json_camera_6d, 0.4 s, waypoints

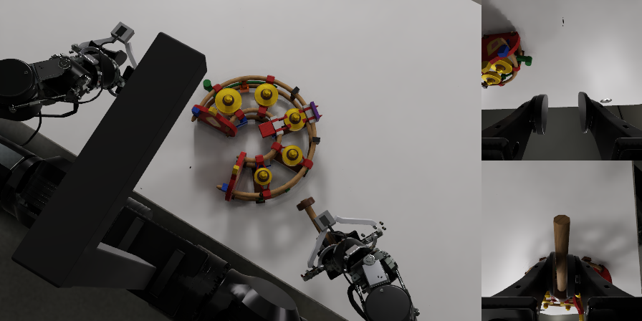R 166 152 1092, -23 -23 94, -86 49 -9, 13. L -202 -177 1052, 33 -29 90, -81 -57 12, 39. Camera 1193, 0 -21 -98
{"right": {"position": [0.166, 0.152, 1.092], "rotation": [0.445, 0.839, 0.314, -0.865, 0.494, -0.092], "gripper": 0.013}, "left": {"position": [-0.202, -0.177, 1.052], "rotation": [-0.477, 0.771, 0.423, -0.813, -0.569, 0.121], "gripper": 0.039}}

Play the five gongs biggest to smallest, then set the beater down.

{"right": {"position": [0.177, 0.173, 1.156], "rotation": [0.418, 0.838, 0.351, -0.873, 0.477, -0.099], "gripper": 0.000}, "left": {"position": [-0.202, -0.177, 1.052], "rotation": [-0.477, 0.771, 0.423, -0.813, -0.570, 0.122], "gripper": 0.040}}
